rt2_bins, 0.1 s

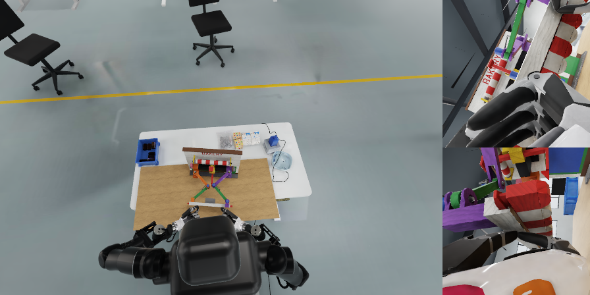R 267 -27 136, 68 65 33, 20 27 -94, 0, tips -23 132 185, -25 157 191, -32 130 140, -50 131 137, -69 135 136. L 279 103 137, 76 -56 32, 8 -40 -91, 0, tips 24 135 185, 25 161 190, 33 132 138, 50 134 137, 68 137 134. Camera 8 -25 1314, 49 -1 -87, -2 -100 0

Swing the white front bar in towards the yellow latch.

0 132 128 129 126 124 125 255 128 128 128 128 128 128 128 128 128 128 128 128 128 128 128 132 128 129 127 127 131 255 128 128 128 128 128 128 128 128 128 128 128 128 128 128 128
